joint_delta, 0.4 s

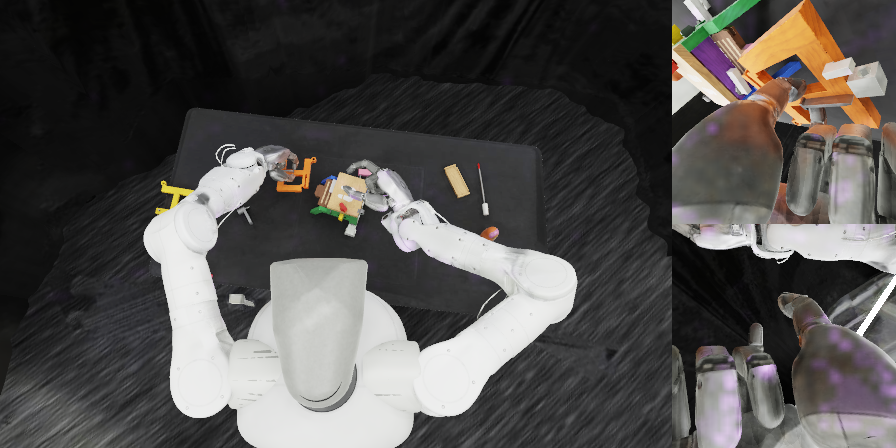R joints 85 -54 -24 108 -40 -44 18, 467 -47 299, 22 94 -25, -97 19 -17, 32, tips -46 -75 199, -44 -115 199, -24 -78 98, -3 -82 92, 18 -87 80. L joints 101 -18 -66 61 -30 -7 14, 578 121 94, -8 -39 -92, 100 -1 -9, 13, tips -41 82 193, -42 103 194, -25 75 101, -5 78 96, 15 80 86. Camera 42 -27 1288, 30 1 -96, 2 -100 -1

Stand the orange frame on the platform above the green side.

R484496517503437498484502t500499500i500500500r500500500 L543478500539511542502487t500500500l500500500
